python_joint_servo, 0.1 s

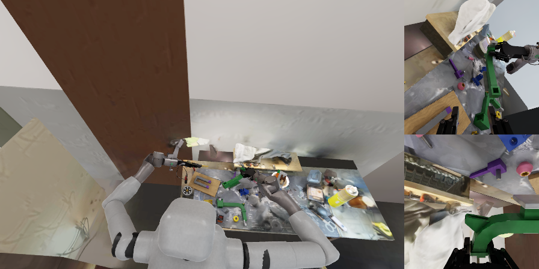R joints 40 80 -51 -106 -113 -30 -11, 507 -283 166, 68 41 -61, -55 83 -5, 25. L joints -52 38 55 -77 -82 49 -36, 500 16 182, 10 -94 -32, -61 -31 73, 44. Camera -102 -39 1193, 65 4 -76, 8 -100 2
right.servo_j([0.705, 1.390, -0.898, -1.853, -1.980, -0.532, -0.188])
right.gripper.move(0.025)
left.servo_j([-0.900, 0.664, 0.962, -1.340, -1.436, 0.852, -0.621])
left.gripper.move(0.044)

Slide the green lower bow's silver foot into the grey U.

right.servo_j([0.651, 1.317, -0.796, -1.855, -2.019, -0.595, -0.162])
right.gripper.move(0.012)
left.servo_j([-0.903, 0.664, 0.963, -1.337, -1.435, 0.852, -0.620])
left.gripper.move(0.043)
